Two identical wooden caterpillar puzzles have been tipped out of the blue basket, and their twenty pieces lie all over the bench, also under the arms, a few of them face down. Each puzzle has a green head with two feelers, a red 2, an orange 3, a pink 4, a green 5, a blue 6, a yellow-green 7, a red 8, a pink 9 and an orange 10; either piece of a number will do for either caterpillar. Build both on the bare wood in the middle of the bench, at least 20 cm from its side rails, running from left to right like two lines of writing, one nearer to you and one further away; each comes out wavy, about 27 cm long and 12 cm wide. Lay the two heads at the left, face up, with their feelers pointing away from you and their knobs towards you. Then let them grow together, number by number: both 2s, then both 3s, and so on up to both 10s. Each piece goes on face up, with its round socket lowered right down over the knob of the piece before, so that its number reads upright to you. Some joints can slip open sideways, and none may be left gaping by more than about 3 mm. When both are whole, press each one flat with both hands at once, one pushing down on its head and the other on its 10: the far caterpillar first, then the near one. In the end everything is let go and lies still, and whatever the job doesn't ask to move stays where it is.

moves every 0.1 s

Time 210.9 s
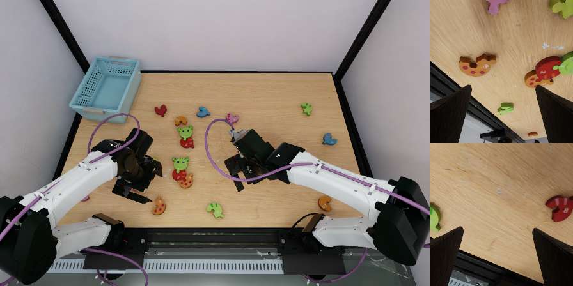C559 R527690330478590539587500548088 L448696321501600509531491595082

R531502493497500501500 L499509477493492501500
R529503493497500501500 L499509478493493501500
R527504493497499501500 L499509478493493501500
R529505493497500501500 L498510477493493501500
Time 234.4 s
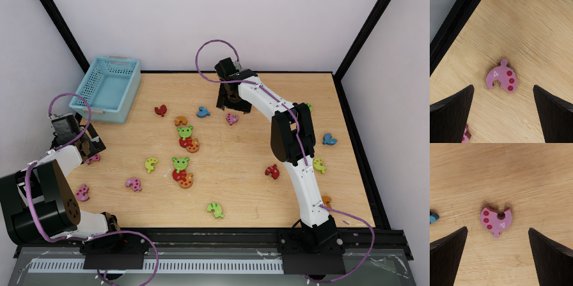C559 R518698407510587549598501478078 L382699358459573555581501558076

L500500503504502500500
L500500503504501500500
L500499503503501500500
L500498503
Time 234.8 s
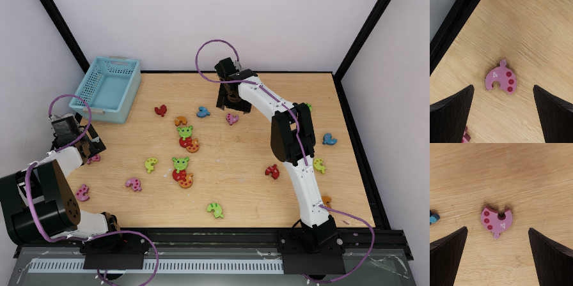C559 R518698407510586549598501478078 L382699358460572557582500557076

L500498502
hold
hold
hold
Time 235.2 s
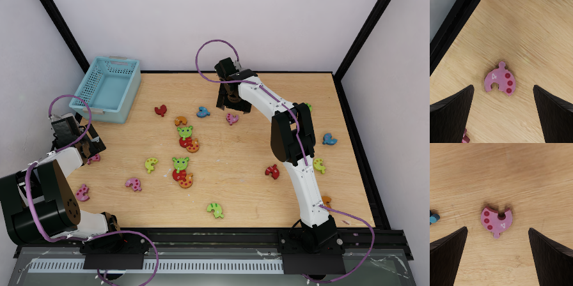C559 R518698407510586549598501478078 L382699358460571558582500557076

hold
R497509502500500501500 L500496500501503501500
R494518504501501501500 L500493501502506501500
R494522504 L499499500502510501500
R496524503 L499504500502512501500
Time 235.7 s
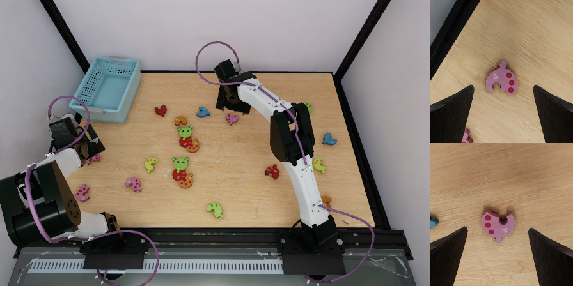C559 R517702408510586550598501478078 L382699358463571560585500553076

R498522501 L499512500501510501500
R498517501 L500516502501508501500
R497510502 L501513504501505501500
R497508502 L501513503500503500500
